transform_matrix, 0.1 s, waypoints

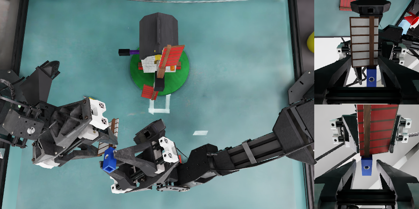R -156 77 295, 18 65 74, -44 73 -53, 31. L -131 95 278, -15 -62 -77, 42 -74 52, 40. Camera -165 -11 786, 22 2 -98, 1 -100 -2
right matrix: 0.880 -0.438 0.182 -0.156 0.229 0.728 0.646 0.077 -0.416 -0.527 0.741 0.295; gripper: 0.031
left matrix: 0.894 0.424 -0.145 -0.131 0.253 -0.744 -0.618 0.095 -0.370 0.516 -0.773 0.278; gripper: 0.040

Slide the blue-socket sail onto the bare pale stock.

right matrix: 0.880 -0.437 0.183 -0.156 0.228 0.729 0.646 0.078 -0.416 -0.527 0.742 0.296; gripper: 0.000
left matrix: 0.895 0.422 -0.142 -0.131 0.251 -0.742 -0.622 0.095 -0.368 0.521 -0.770 0.278; gripper: 0.000
